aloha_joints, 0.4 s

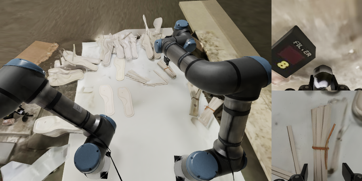R joints -74 -122 -81 -67 90 -18, 696 -181 105, 0 0 -100, 57 -82 0, 60. L joints -16 -130 -74 -94 93 6, 269 789 45, -18 -44 -88, 93 -38 0, 30. Camera -98 40 929, 54 2 -84, 6 -100 1
[-0.271, -2.265, -1.299, -1.644, 1.631, 0.096, 0.34, -1.283, -2.131, -1.411, -1.170, 1.574, -0.320, 0.68]

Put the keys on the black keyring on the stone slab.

[-0.270, -2.265, -1.299, -1.644, 1.632, 0.096, 0.57, -1.278, -2.184, -1.490, -1.040, 1.574, -0.315, 0.68]
